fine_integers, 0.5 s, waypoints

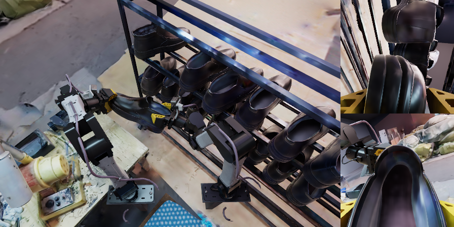R 313 85 200, 43 89 14, 86 -36 -35, 72. L 383 292 199, 56 -71 -43, 25 -35 90, 52. Camera -159 30 934, 53 0 -85, -2 -100 -1
31267,8540,19987,-14668,-5818,-13431,7182,38314,29157,19930,19347,6538,4402,5217

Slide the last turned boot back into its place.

31283,9524,21389,-14186,-5773,-13735,3052,38399,28466,19996,19090,6093,4421,9062
